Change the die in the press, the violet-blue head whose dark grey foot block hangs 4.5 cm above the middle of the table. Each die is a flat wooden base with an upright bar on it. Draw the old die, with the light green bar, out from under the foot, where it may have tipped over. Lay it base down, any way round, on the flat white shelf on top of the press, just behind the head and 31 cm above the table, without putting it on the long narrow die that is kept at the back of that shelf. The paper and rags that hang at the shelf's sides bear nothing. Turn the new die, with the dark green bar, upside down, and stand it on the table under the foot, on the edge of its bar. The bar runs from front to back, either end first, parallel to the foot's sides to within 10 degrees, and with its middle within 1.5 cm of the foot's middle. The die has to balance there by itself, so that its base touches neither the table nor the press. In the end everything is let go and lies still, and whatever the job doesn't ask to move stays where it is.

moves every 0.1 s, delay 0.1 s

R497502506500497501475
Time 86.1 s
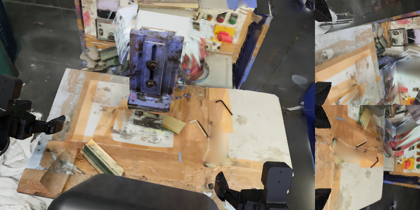C552 R567683339501558582600500499105e574671216 L437688384535561571591497458105e411674267

R494505512501493503475
R489510527501486506479e542488514
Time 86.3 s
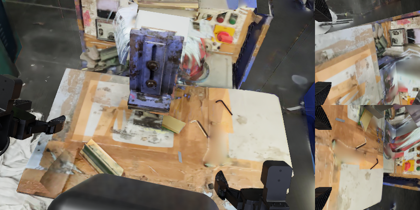C552 R566684341497557582600502503095e577671216 L437688384535561571591497458105e411674267

R485517538501480508490e552486526
R485520546501477508500
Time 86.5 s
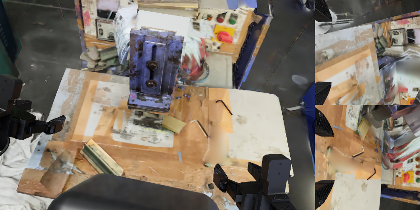C552 R562686347483555582599508515080e585668220 L437688384535561571591497458105e411674267

R481521548501475508500
R478518548502474507500
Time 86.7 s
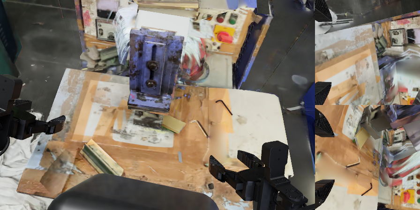C552 R558689356465553577593514533080e595666228 L437688384535561571591497458105e411674267

R474517546501474507500
R468514543501474505500
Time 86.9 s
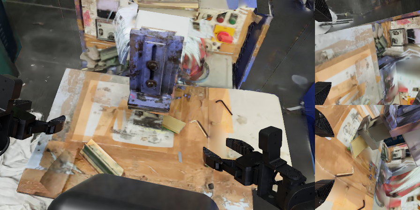C552 R552693366447549569584519551080e600663240 L437688384535561571591497458105e411674267

R465510543502474504500
R466507537502477503500
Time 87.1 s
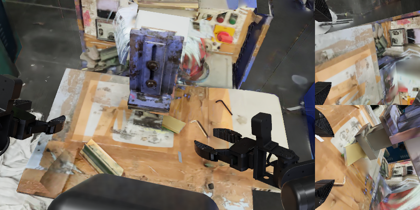C552 R545696374432546558571521567080e601662253 L437688384535561571591497458105e411674267

R470505532502481502500
R479502522501487501500
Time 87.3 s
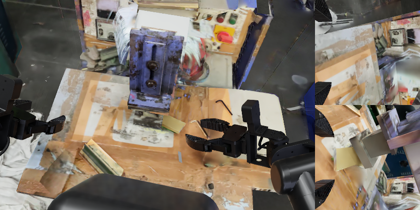C552 R538697380423543546559521578080e599661266 L437688384535561571591497458105e411674267

R488501514500492501500
R495501507500497500500
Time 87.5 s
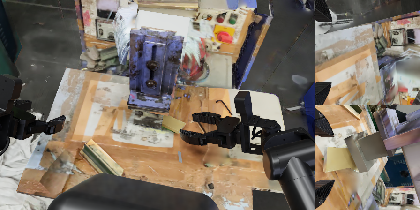C552 R534697384419542540552521583080e596659274 L437688384535561571591497458105e411674267

R499501503
hold
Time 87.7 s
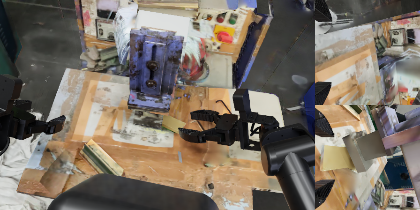C552 R534697385418542539551521584080e595659276 L437688384535561571591497458105e411674267

hold
hold
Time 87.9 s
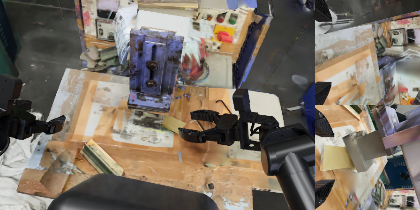C552 R534697385418542539551521584080e595659276 L437688384535561571591497458105e411674267

R498502502496500502500
R496503503491501504500
R491505507489502506500
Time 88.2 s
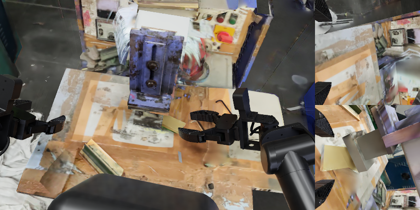C552 R533698385418543537551526582080e594659278 L437688384535561571591497458105e411674267

R487507509489502506500
R484508508493501503500
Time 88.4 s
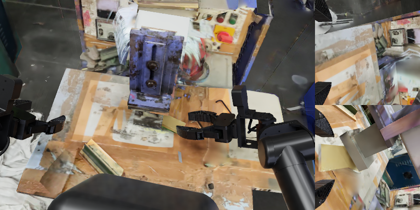C552 R531699387416542535551534579080e592658281 L437688384535561571591497458105e411674267

R484506507
R490505504
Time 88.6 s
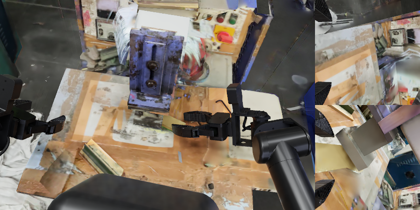C552 R528701388416542534550538578080e589658283 L437688384535561571591497458105e411674267

R494504502
R498502502500500500466
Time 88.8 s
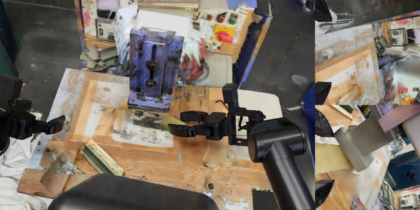C552 R526702389416542534550538577080e588658284 L437688384535561571591497458105e411674267

R499500501500500500466
R500500501500500500474
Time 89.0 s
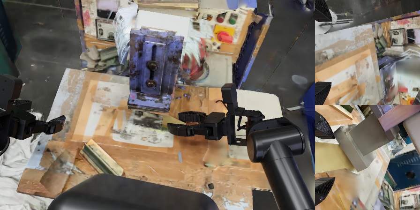C552 R526702389416542534550538577067e588658285 L437688384535561571591497458105e411674267

R500500500500500500486
R500500500500500500486
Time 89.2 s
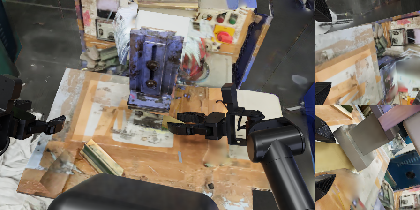C552 R526702389416542534550538577061e588658285 L437688384535561571591497458105e411674267

R500500500500500500486
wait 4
R515499494
R530499488
R542500485
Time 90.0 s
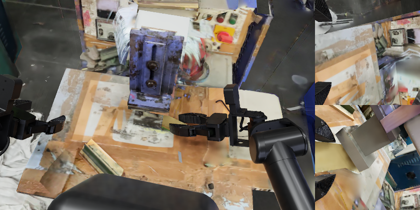C552 R529702388416542533550538578061e590658283 L437688384535561571591497458105e411674267

R544500484
R538493486
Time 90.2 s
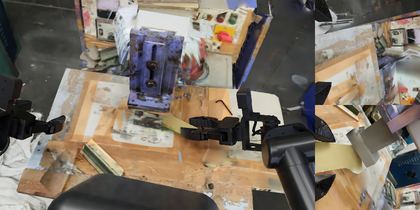C552 R538702384416542533550538578061e594657280 L437688384535561571591497458105e411674267

R533487488
R518471493
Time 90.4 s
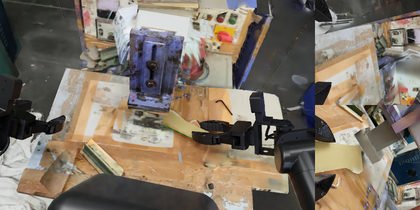C552 R546701381416543534551539577061e598656277 L437688384535561571591497458105e411674267

R508459498
R500462502
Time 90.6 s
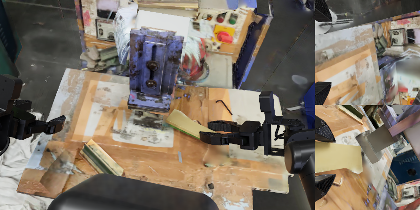C552 R549696379416543533551540576061e601654275 L437688384535561571591497458105e411674267

R501473503
R500486501
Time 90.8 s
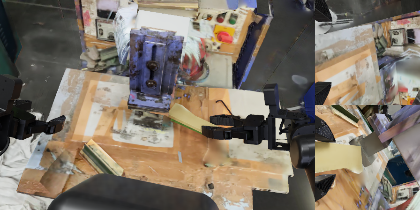C552 R549690380416543533551539577061e603653275 L437688384535561571591497458105e411674267

R500492502
R499495502
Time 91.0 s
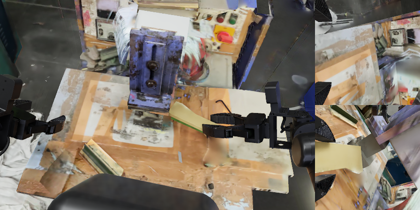C552 R549688380416543534551539577061e603652275 L437688384535561571591497458105e411674267

R499495502
R499496501
R499496501
R499495501
R499495501
R499496501
R500496501
R500496501
R500496502
R500496502
R498492496498499501490 L503498501503502502460
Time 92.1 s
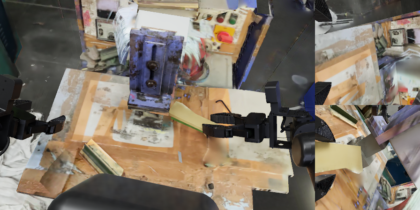C552 R549688380416543534551539577061e603652275 L437688384535561571591497458105e411674267

R497488490495497502490 L506496502506504504460
R495478478489492503490 L513493504512509508460
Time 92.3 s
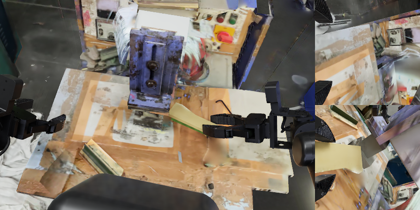C552 R549688378416544531550542576061e604652275 L437687385535559573590500456096e410674266

R493472468484489503490 L518489506517512511460
R489465467482488504490 L522491505519514513460
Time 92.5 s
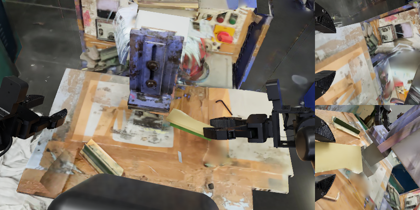C552 R548684372413544521544551574061e605649277 L440684387537553577586511450066e408673262

R485464467480488505490 L523492505519515513471
R477463477480490509490 L524493502520515514483
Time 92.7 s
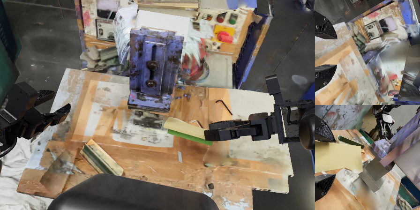C552 R545678364410544507536563569061e606644281 L445680389541544580579528445044e405671258

R471464486480492512490 L523492501521514514494
R465467495482494513490 L525494497520514513500
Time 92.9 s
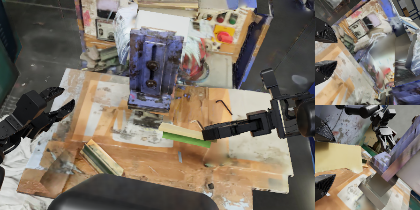C552 R540671359407537494526575560061e605641286 L450677390545535582569545443034e402669256

R464470502484496513490 L525493495520514513500
R473478503489498510490 L526494491521514513500
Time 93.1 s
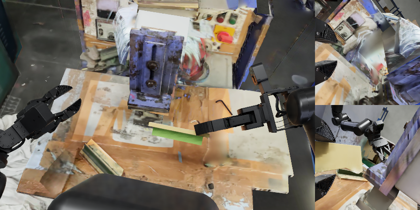C552 R533665358405527487517585550061e601639292 L455675389551526582558560445033e399667255

R483485503493499507490 L526494489522514512500
R494492502497500504490e500491506 L527495484522513512500
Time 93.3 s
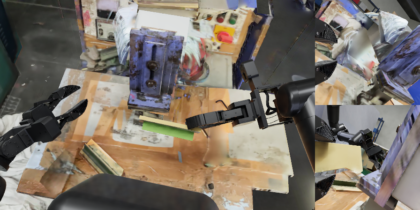C552 R528661359404521484512589544061e597638296 L461672387557517580546574451033e396665255

R497495501e505490502 L527494482522513512500
R503499502 L529494478523513511500
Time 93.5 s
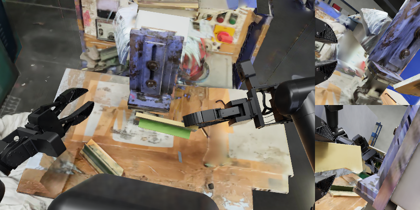C552 R526660359403518483509590543061e597637297 L466670384563509577535585461033e394663256

R501497501 L529494477524513511500
R500496500 L531494472523513511500
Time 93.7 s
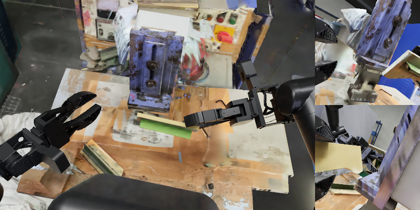C552 R527661359403519483510590543061e598636297 L472668379570501572524594475033e392662258

R500496500 L530493471524512510500
R499496500 L531492469524513510500
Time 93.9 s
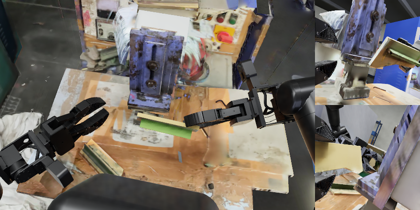C552 R527660359403519483510590543061e598636297 L479667373576494565515598491033e391661260

R499496500e504492501 L531493469524513510500
R499496500e505491501 L530491470524512509500
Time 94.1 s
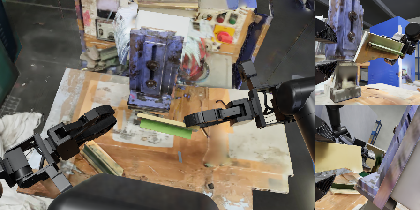C552 R527660359403518483510590543061e598636297 L485666367582490556507599508033e391661261

R502499502 L530491470522512509500
R501498501 L525491475519510508500
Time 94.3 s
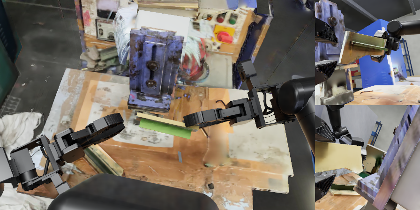C552 R527660359403518483510590543061e599634297 L491664360588487546502597525033e391661263

R500496501 L520492480516508506500
R500496501 L513495486510505503500
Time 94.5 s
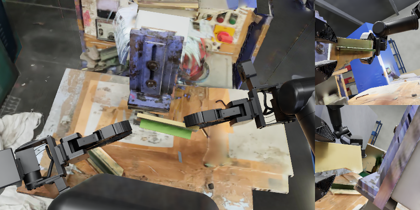C552 R527661359403519483510590543061e599634297 L496663355591486538498593537033e390660264

R500496501 L508496492506503502500
R500496500 L504498496503502501500
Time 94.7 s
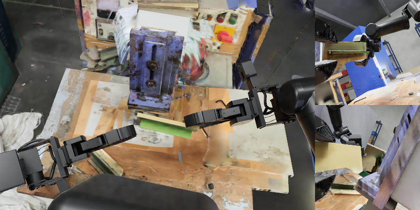C552 R527661359403519483510590543061e599634297 L498662353593486535498590543033e390660265

R499496500e502494501 L501498499
R499496500e502494501
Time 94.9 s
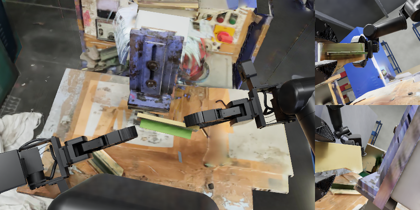C552 R527660359403518483510590543061e599634297 L499662352593486533498589545033e390660265

R501498501
R501498502
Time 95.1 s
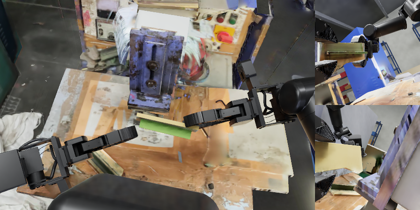C552 R527660359403518483510590543061e600633297 L499662352593486533498589545033e390660265

R500497502
R500496501
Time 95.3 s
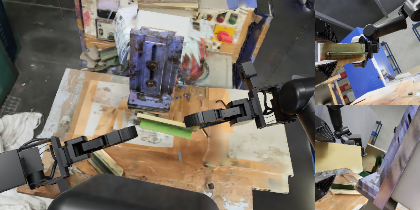C552 R527661359403519483510590543061e600633297 L499662352593486533498589545033e390660266

R499496500
R499496500
R499496500
R499496500
R499496501
